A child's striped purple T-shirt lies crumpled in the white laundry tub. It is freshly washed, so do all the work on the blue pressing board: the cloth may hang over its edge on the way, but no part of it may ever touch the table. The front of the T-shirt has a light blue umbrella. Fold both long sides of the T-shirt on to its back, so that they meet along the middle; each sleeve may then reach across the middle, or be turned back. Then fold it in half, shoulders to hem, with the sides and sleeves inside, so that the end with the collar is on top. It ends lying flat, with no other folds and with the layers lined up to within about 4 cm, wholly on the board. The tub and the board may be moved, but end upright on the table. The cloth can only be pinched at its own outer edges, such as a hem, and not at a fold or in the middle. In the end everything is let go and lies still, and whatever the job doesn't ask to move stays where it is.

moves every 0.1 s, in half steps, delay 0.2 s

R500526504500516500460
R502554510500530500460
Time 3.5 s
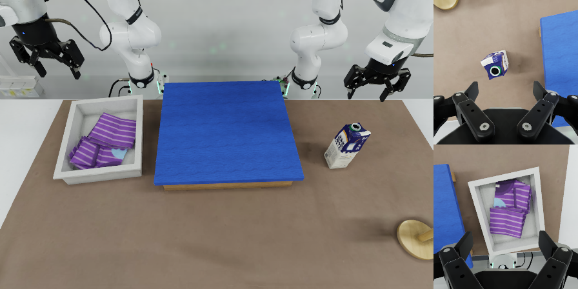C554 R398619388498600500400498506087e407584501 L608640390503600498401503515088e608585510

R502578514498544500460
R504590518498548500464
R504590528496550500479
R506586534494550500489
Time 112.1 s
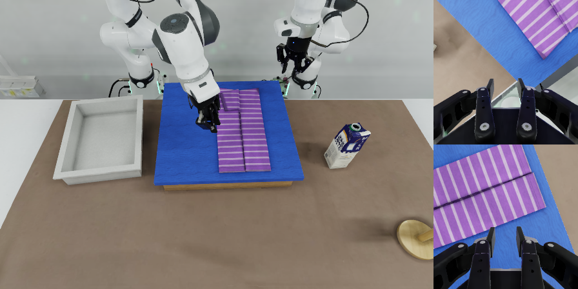C554 R498668386531595492472501404032e419587494 L567666449500600501428500569042e623597555

R466524498494468492500 L474528504498526502500
R468522500496476494500 L480522504498518502500
R472522500496480496500 L482522504498516500500
R476524502498480496500 L484520502498516502500
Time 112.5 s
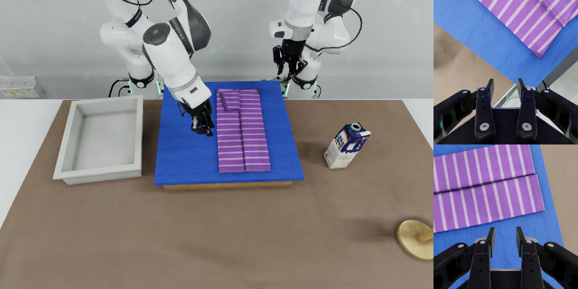C554 R495669384536593495485500401032e418587493 L564668450500600501436499577042e624596553

R476524502498478494500 L482520502496516502500
R476526500500478494500 L482522502496516502500
R474528498500478494500 L482522504498516502500
R478526500500480496500 L484520504498514502500
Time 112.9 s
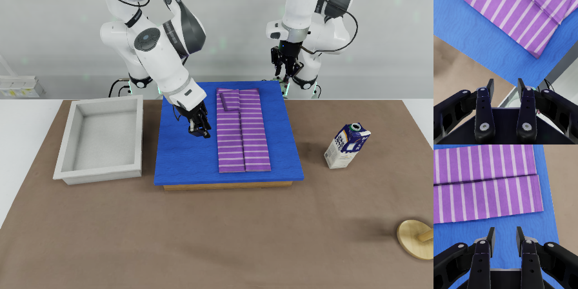C554 R493670383540592497494499400032e417587493 L562670450500600501442500581042e624595552

R484522502502486498500 L490516504498510502500
R488518504502490498500 L492514502
R492514506502492498500 L494512502
R492512506500492500500 L496510502
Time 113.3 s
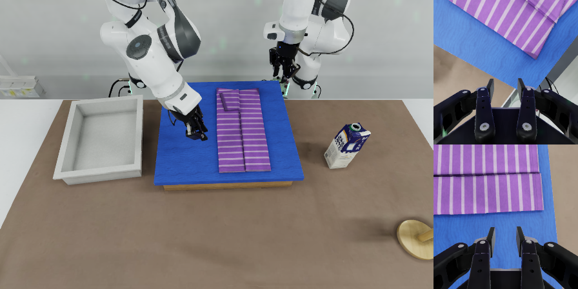C554 R491672383541591499499499400032e417587491 L561671450500600501446500584042e625595551

R492512506500494500500 L496510502
R492512504 L498510502
R494510504 L498506502
R498508504
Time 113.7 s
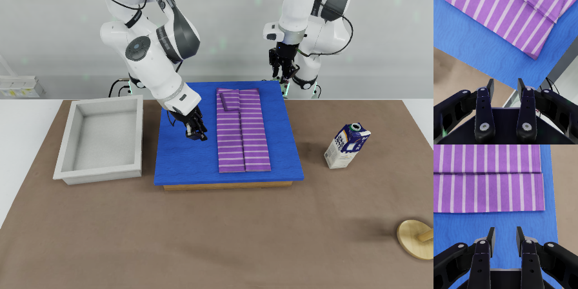C554 R490672383542591500501499400032e417587491 L560672450500600500447500585042e625595551

R500504504
L502496502
L502496502
L502496502
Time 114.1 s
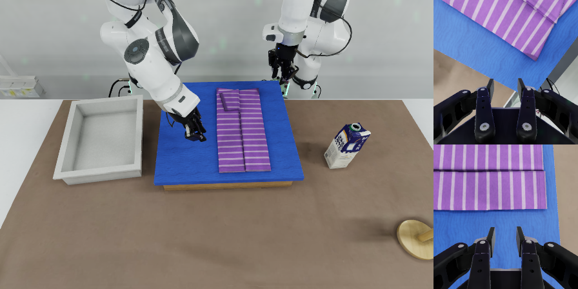C554 R490673383542591501502500400032e417587491 L560673450500600500447500585042e625595551

L502496502
L502496502
L502498502
hold
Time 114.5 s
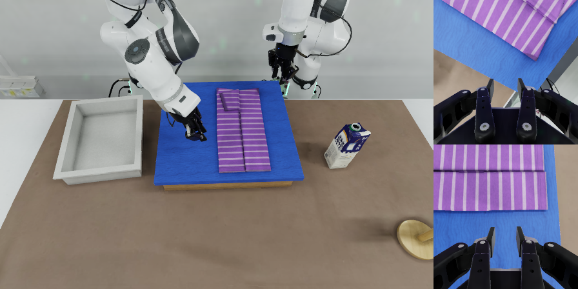C554 R490673383542591501502500400032e417587491 L560672450500600500447500585042e625595551

hold
hold
hold
hold
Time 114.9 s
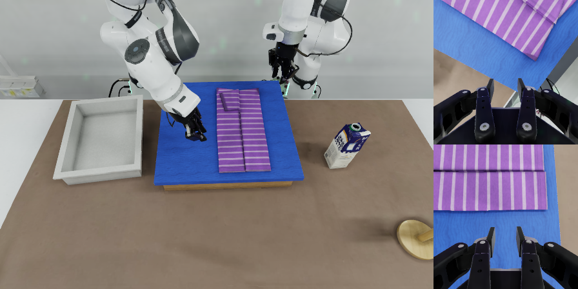C554 R490673383542591500502499400032e417587491 L560672451499600500447500585042e626595552

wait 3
L476502506500514498494
L450504512500530498494
L428508514500542498494
L414510512500548500500
L408512508502550500500
L404512506504552498500
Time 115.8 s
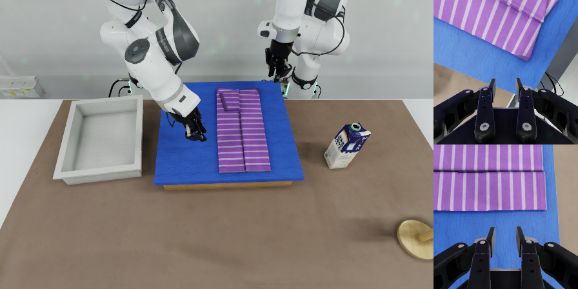C554 R490673383542591500502499400032e417587491 L553673454499600498463502593036e626595550

L402514504506552498500
L398516502506552496500
L398526502506552496500
L396536502506552496500
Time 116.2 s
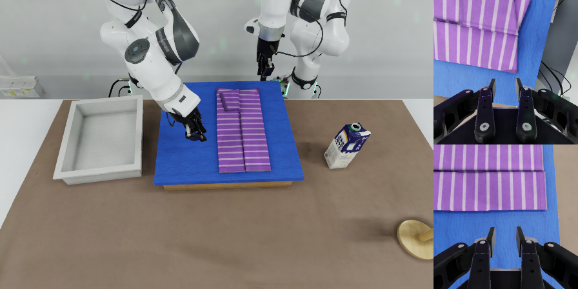C554 R490673383542591500502499400032e417587491 L542675457499600497490503599036e626592544

L404546502506548498500
L416550500506540498500
L434542496504530498500
L452540492504520498500
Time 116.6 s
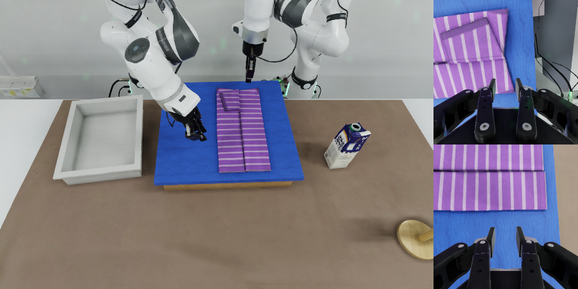C554 R490673383541591500502499400032e417587491 L530680460499600498515502599036e622589537

L464538490502512498500
L472536490502508498500
L478534492502506498500
L482532492
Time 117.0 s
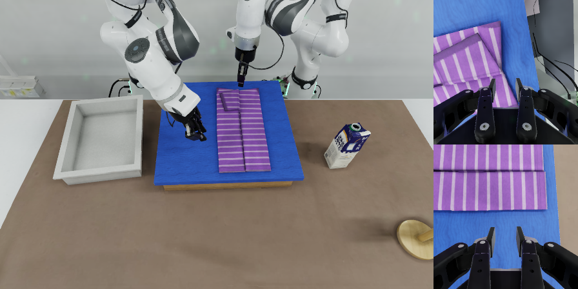C554 R490673383541591500502499400032e417587491 L526686460499600499522501598036e618587532

L486532492
L488532492
L488528494
L488528494
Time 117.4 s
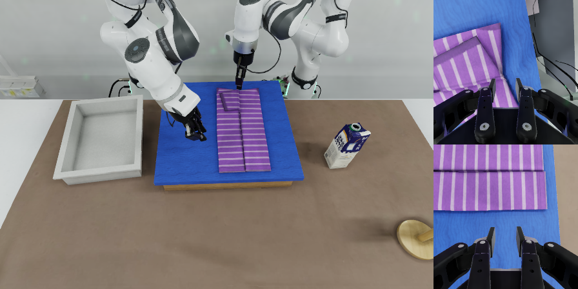C554 R490673383541591500502499400032e417587491 L525688460499600500523501597036e617587530

L488528494
L488524494
L488520494
L488516494
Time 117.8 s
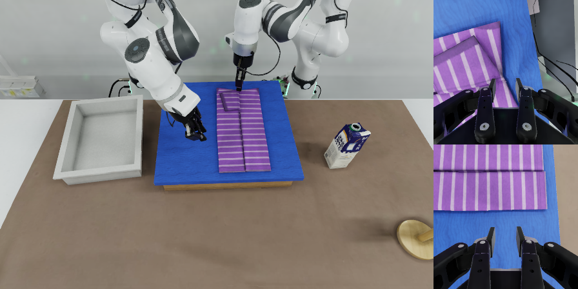C554 R490673383541591500502499400032e417587491 L525691460499600500523501597036e616586529

L488514494
L490512494
L492508494
L496506496
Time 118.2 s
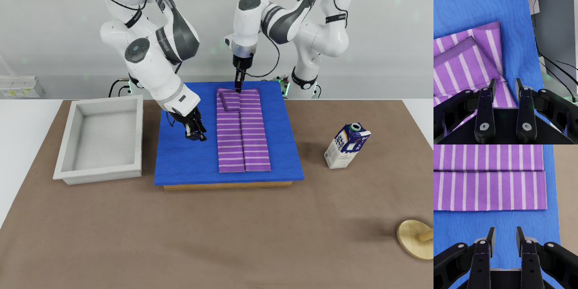C554 R490673383541591500502499400032e417587491 L524692459498600500524501597036e615586528

L498506496
L502504496
L504504496
L506504498
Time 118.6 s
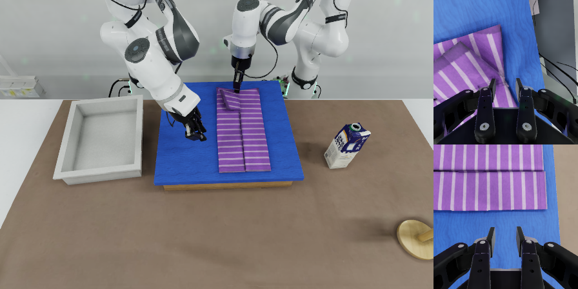C554 R490673383541591500502499400032e417587491 L523692459498600500524500597036e614586527

L506504500
L506504502
L506502502
L506502502
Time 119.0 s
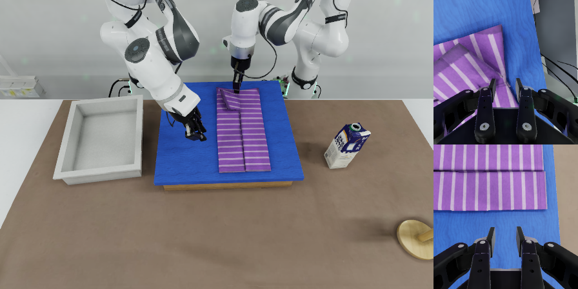C554 R490673383541591500502499400032e417587491 L523692459499600500525501597036e614586527

L506502502
L504502502
L502502502
hold
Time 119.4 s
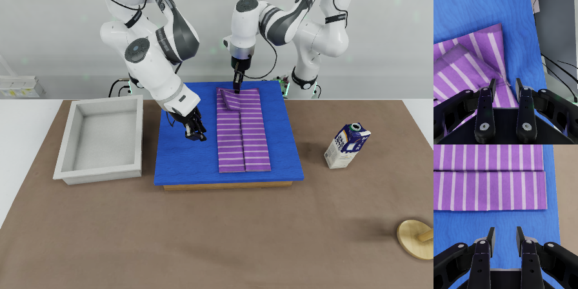C554 R490673383541591500502499400032e417587491 L523692459499600500524500597036e614586527

hold
hold
L502502502500500500464
L502502502500500500464
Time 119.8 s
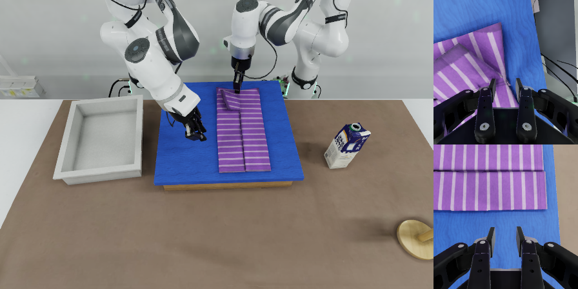C554 R490673383541591500502499400032e417587491 L523692459500600500524500597036e614586527

L502502502500500500465
L500502504500500500480
L500502504500500500484
L500502504500500500484
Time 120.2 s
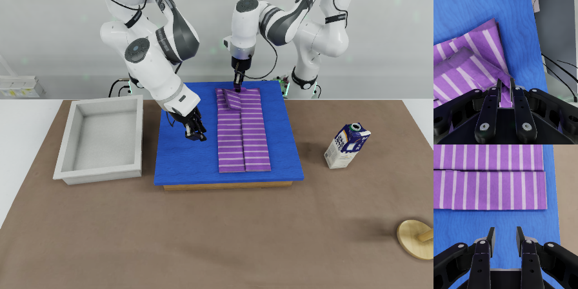C554 R490673383541591500502499400032e417587491 L523692458500600500524500597016e614586527

L500502504500500500484
L500502504
L500502504
L500502504
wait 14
R508504520 L500494522
R514510540500500498500 L500486544
R528518564502500494500 L500484568
R536524584500500490500 L502482588
